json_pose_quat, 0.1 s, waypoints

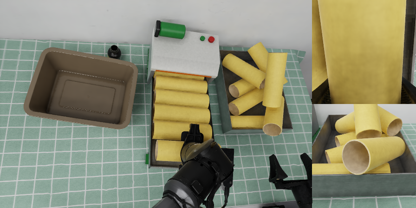R 178 -296 145, 96 -4 -28, -3 -100 2, 100. L 216 12 143, 19 -13 -97, -97 13 -21, 53. Camera 156 206 733, 31 -19 -93, -7 -98 17
{"right": {"position": [0.178, -0.296, 0.145], "rotation": [0.018, 0.801, -0.008, 0.598], "gripper": 0.100}, "left": {"position": [0.216, 0.012, 0.143], "rotation": [0.030, -0.650, 0.750, -0.113], "gripper": 0.053}}

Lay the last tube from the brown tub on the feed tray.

{"right": {"position": [0.178, -0.297, 0.145], "rotation": [0.019, 0.801, -0.008, 0.599]}, "left": {"position": [0.218, 0.013, 0.131], "rotation": [0.093, -0.643, 0.742, -0.166], "gripper": 0.042}}
